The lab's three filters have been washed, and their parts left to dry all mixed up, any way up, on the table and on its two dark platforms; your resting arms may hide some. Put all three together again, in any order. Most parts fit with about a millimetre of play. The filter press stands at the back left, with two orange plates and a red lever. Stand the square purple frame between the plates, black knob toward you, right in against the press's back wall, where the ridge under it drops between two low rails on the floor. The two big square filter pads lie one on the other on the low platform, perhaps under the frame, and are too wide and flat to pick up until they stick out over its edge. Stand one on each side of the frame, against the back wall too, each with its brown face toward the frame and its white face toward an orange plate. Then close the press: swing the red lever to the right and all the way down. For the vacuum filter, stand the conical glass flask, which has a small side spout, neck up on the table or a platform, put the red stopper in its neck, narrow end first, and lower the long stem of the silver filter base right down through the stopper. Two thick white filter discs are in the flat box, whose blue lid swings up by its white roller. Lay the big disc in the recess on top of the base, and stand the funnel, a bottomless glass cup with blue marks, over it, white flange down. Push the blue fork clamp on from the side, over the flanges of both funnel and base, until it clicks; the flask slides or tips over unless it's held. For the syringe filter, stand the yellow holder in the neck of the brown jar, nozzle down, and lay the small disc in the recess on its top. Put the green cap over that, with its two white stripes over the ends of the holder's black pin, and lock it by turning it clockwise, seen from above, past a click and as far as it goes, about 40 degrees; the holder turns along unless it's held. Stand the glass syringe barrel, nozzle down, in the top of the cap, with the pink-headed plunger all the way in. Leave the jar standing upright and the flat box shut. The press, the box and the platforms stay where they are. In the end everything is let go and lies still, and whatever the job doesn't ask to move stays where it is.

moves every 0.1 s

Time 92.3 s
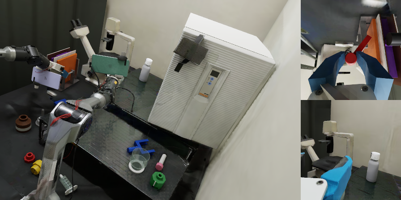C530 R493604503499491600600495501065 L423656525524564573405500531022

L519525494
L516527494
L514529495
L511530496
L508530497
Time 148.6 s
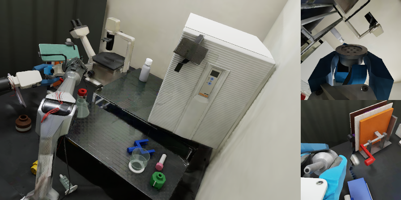C530 R421631487445553565580508560043 L424632488564492576437439547046

L500500500500500500460
L501501499499501500460
L501501500499501500460
L500501500499500500460
R501500500500500500517
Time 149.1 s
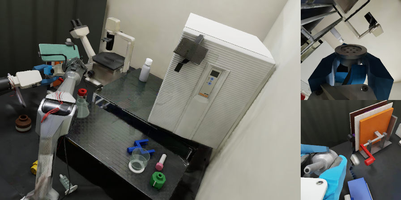C530 R421631487445553565580509560044 L424632488564492576437439547040

R500500500500500500517
R500500500500500500514
R500502500 L500497499
R500502500 L500497500
R500502500 L500498499
R499502500 L500497499
R504498494 L500498499
R509494489 L500498499
R512484482503496495500 L500498499
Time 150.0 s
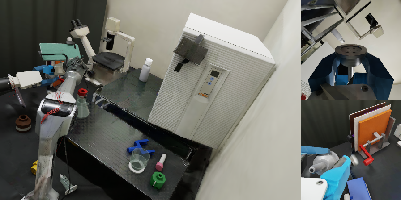C530 R422628486446552566580508560058 L424633488565494576437439548040

R513477478506493491500 L500498500
R507473483514487479500 L499497500
R501472490519483470500 L499496501
R498474495523480463500 L499497501
R496478495524480460500 L499497501
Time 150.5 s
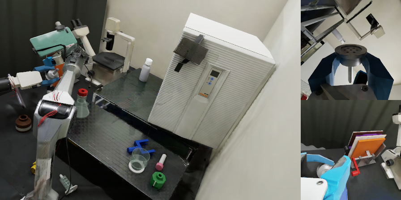C530 R423611481447550569564469571058 L424633488565494576437439549040

R497487494523480458500 L499497500
R500493493522481456500 L499497500
R502498491521481455500 L499497500
R503500490520481455500 L499497500
R503507487518480454500 L500498500
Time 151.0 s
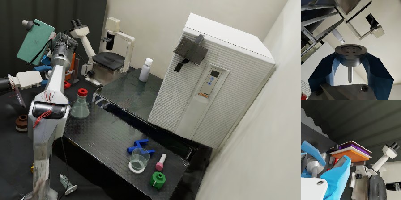C530 R419605476456554571512425565058 L424633488565494576437439548040

R503512485517479453500
R503521481514477453500
R503531479512476453500
R503539476510475453500
R504543474509474453500
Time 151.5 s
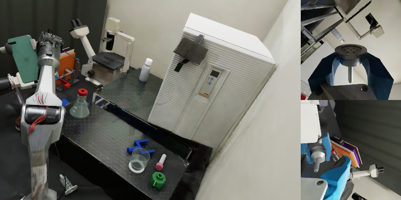C530 R418611466465562570448425541058 L424633488564494576437439548040

R505545472509473454500
R506545470508471454500
R506545470508470455500
R506544470509469456500
R507544469508468457500 L495500493501501500490
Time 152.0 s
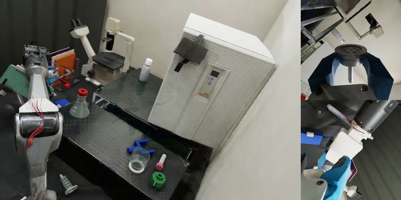C530 R418627451475572565406465502058 L424633488564494576437439548040

R507542470508467458500 L490500486502501501490
R507540471509465459500 L504489480512505508490
R507539471509464460500 L522479477522509516490
R508539472509464461500 L536469474533511522490
R508538472509464461500 L542463472539512525490
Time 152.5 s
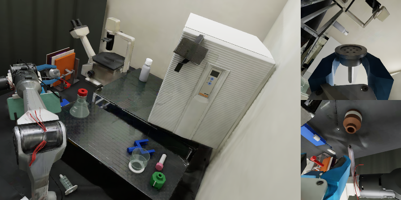C530 R420641437481576562412515454058 L430625481573487567452420536040

R509536472509463462500 L544464471542511525490
R509535473508462462500 L544470470542511525490
R510534474508461463500 L544476470542511524490
R510533474508461463500 L543482471542510523490
R511532475509461463500 L542487471542510522490
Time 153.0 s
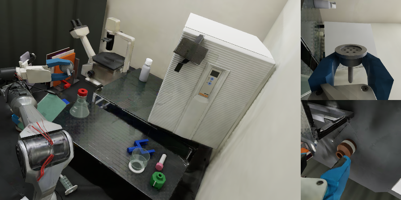C530 R423653425485578561463553424058 L447609468588477541482403484040

R511531476509461464500 L540489471542510521490
R511528479508463466500 L537491472543509520490
R511525481508465468500 L535493474543508519490
R510521485507469472500 L530497478544506518490
R510519487506473475500 L527499481544504517490
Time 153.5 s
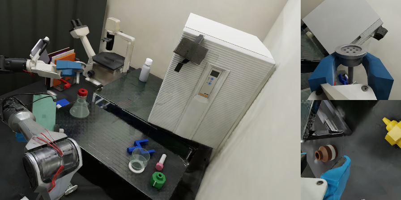C530 R426661416486577562523563426058 L461601455597481513496429430041

R507514493504482483500 L522501487545502516490
R506510497502490489500 L520502492546501515490
R504507500501495494500 L516504499545500514490
R505507500501497495500 L514505504543498513490
R505507501501498495500 L510513509532497510490
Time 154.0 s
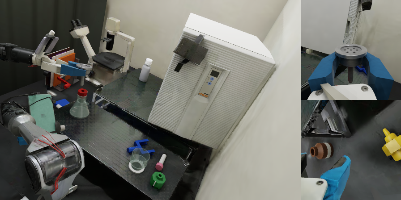C530 R426662415486577562537562431058 L468598447600495497496484401041

R505507501501498495500 L507520513521496507490
R504506501500499497500 L505524515511495504490
R502505500 L504525516504495502490
R501504500 L502520515501495502490
R501503500 L502513514499495501490
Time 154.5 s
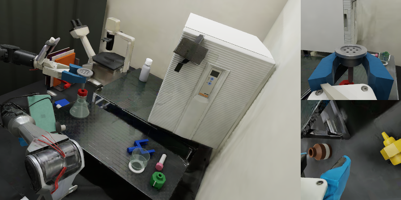C530 R427663415487577562539562432058 L469604447600500496496500400041

R500502500 L501508513498495501490
L501506513498495501490
L501506513498495501490
L501506513498495501490
L501505511499496501490
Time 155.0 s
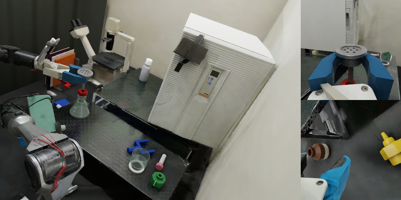C530 R427663415487577562540561432058 L469605449600500499499499400041

L501504508
L501502504
L501502502
hold
hold
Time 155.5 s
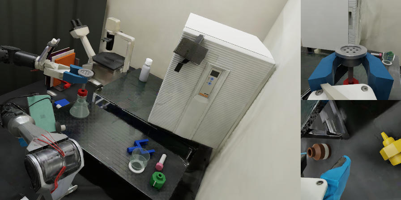C530 R427663415487577562540561432058 L470606451600501500500499400041

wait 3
L499499499
L499499498500500499490
L499500498
L499500498
L499498498
L499498498
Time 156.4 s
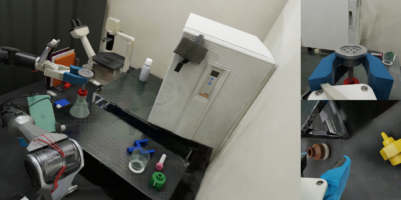C530 R427663415487577562540561432058 L470607451600500501501499400041

L499500498
L499503498
L499504498
L499505498
L500505498
L500507498
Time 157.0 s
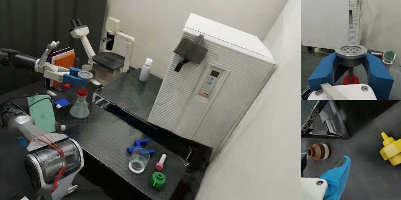C530 R427663415487577562540561432058 L470609451600500501501498400041

L499506498
L499508499
L500508499
L500507499
L500508499
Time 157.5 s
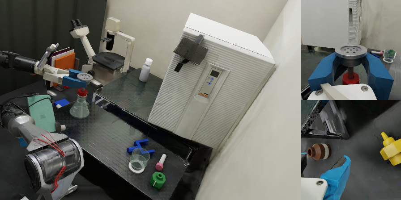C530 R427663415487577562540561432058 L469611450600500501501499400041

L500510499
L500509499
L500509499
L500508499
L500507499
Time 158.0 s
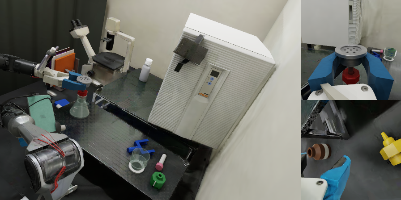C530 R427663415487577562540561432058 L469614450600500502502499400041

L500508499
L500509499
L500508499
L499508499
L499508499
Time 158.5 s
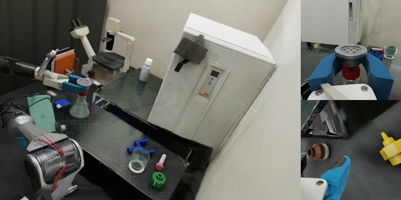C530 R427663415487577562540561432058 L470618450600500502502499400041

L499507499
L500507499
L499507499
L499506499
L499504499
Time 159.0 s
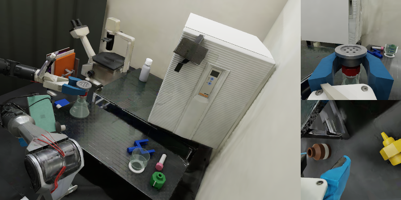C530 R427663415487577562540561432058 L470620450600500501501499400041

L499502498
L499502498
L499503499
L500502499
L500502499
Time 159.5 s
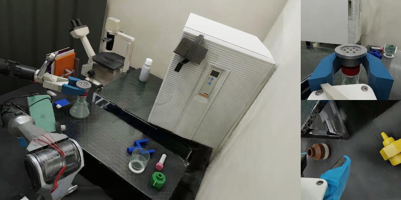C530 R427663415487577562540561432058 L469620450600499501501499400041

L500502500
hold
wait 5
L500501500500500500520
L500501500500500500520
L500501500501500500517
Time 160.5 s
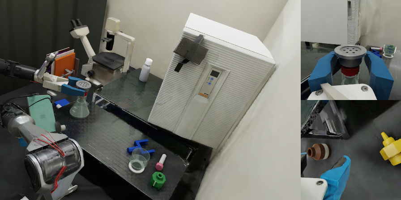C530 R427663415487577562540561432058 L469620450600499500500499400058

hold
L500502501
L500502501
hold
R505503492499495493500 L493506501
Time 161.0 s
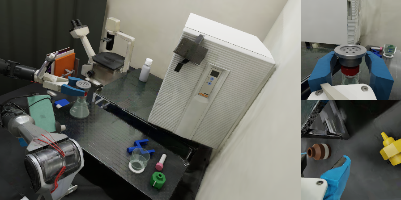C530 R427663415487577562540561432058 L469620450600499500500499400060

R509507485499489486500 L486510501
R517512475497480475505 L474516504499497502500
R523515469496474468505 L465516507499495503500
R534521462493471463510 L458515523498484507500
R542525458491470461508 L456515538497475512500
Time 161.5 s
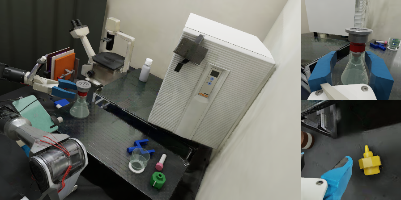C530 R433668405497583555577537448068 L457629455599506511511496401060

R545527459490476464505 L464521554495470515500
R545527461490482468500 L472526565493467515500
R532527474494491477500 L483533567492469515500
R521528486497498483500 L490532567492470514500
R512520494499501490500 L491534564491470515500
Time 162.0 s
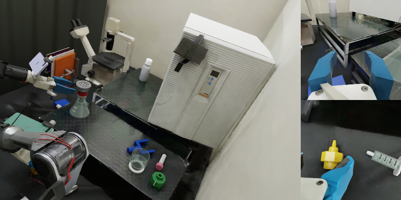C530 R444679393516586548593503464071 L448642480582529549552494415060

R508510498500502495500 L488541560489470517500
R506503499 L484541544487474517500
R505502499 L481538530486478516500
R505502499 L483530514488484513500
R505502499 L486523504489489511500
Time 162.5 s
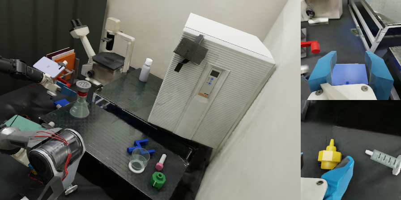C530 R444680393518586548593501463071 L442658495555555564578494438060

R505502499 L492512500493494506500
R504501499 L497503500498497504500
R503500499 L500498500
R502500499 L501495501
R502500499 L501494501
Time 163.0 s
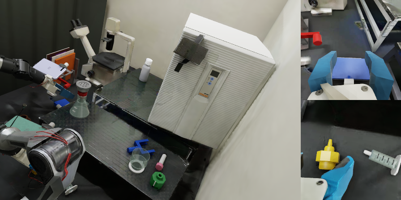C530 R445681393519586548593500463071 L441662495550560563581494442060

L501494501
L501495501
L500497501
hold
hold
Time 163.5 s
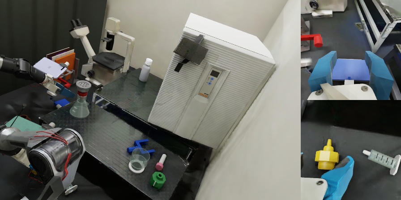C530 R446681393520586547593500462071 L441660495549559564581496442060

hold
hold
R502506505
R503513509
R502516511
R499515511499500502500
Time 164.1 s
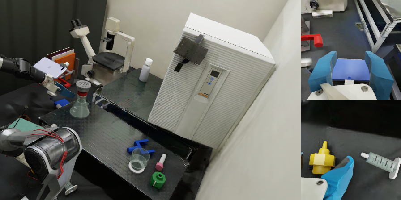C530 R448684395521586547592498462071 L441660495549559564581496442060

R497511509
R497509508
R497505505
R496503503
R496502502
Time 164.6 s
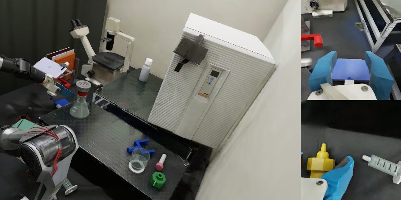C530 R448687397521586546592498461071 L441660495549559564581496442060

R496502501
R496501501
R496501501
R497501501
R498501501500499501460
R499500501500500501460
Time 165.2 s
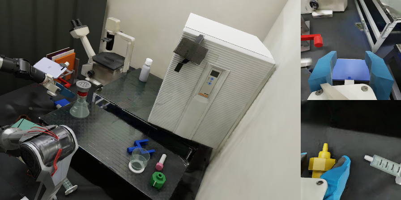C530 R447687397519586546592500462051 L441660495549559564581496442060

R500500500500500500460
R500500500500500500460
R500500500500500500460
R500500500500500500460
R500490500
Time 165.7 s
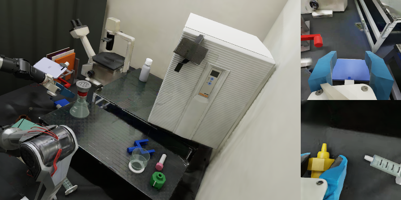C530 R447687397519586546592500462044 L441660495549559564581496442060

R500480500
R486479494497507511490
R472481487493516523490
R455486484491523534490
R443488485490526540490
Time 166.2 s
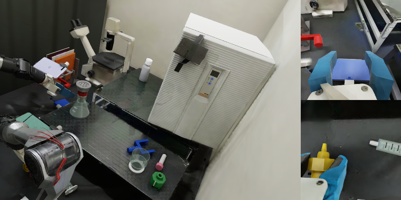C530 R440682393507592537583515447044 L441660495549559564581496442060

R434482493491528543490
R428475501492530546490
R428466510493531546490
R430460517494531546490
R435457525494533545490
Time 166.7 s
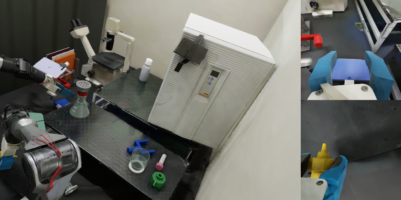C530 R416676393469590531537541417044 L441660495549559564581496442060

R440456532494534544490
R449461538492536542490
R456468542491538540490
R467478547490539538490
R475484551489541537490
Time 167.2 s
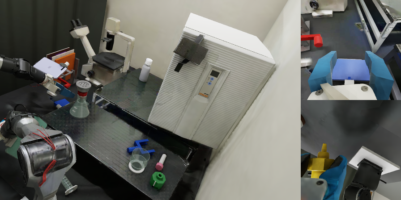C530 R398668407445571544471533410044 L441660495549559564581496442060

R485482561493542535490
R493477569496544534490
R506470575500544530490
R516466577503544526490
R527468570504542519490
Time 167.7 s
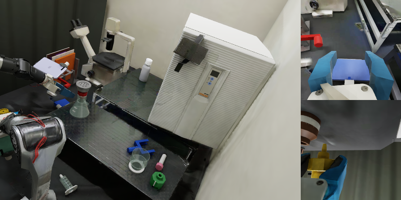C530 R398664432455554571418507443044 L441660495549559564581496442060

R536474563504541513490
R532490541502531508490
R523502524501520504490
R510506512501510503490
R502506507502505503490
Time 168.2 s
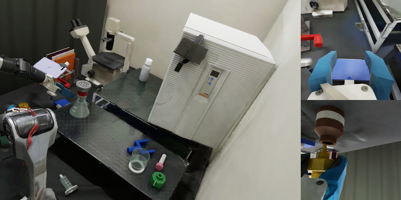C530 R408666445478552583403501474044 L441660495549559564581496442060

R498499505503502502490
R498495503503501501490
R499492502
R499492502
R500492502
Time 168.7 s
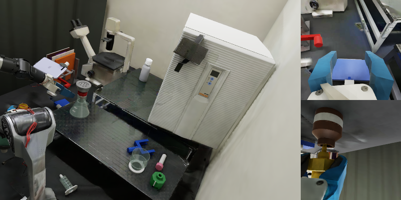C530 R407667446479551583403500475044 L441660495549559564581496442060

R500492502
R500493502
R500494502
R499495501
R499496501
